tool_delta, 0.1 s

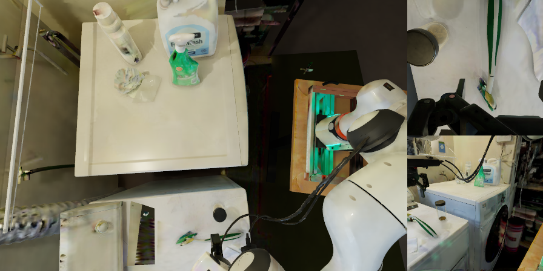R 36 699 -282, -7 100 3, 6 3 -100, 88. Camera 836, 0 99 17, 100 0 0

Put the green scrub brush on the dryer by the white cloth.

R502497499499500500499
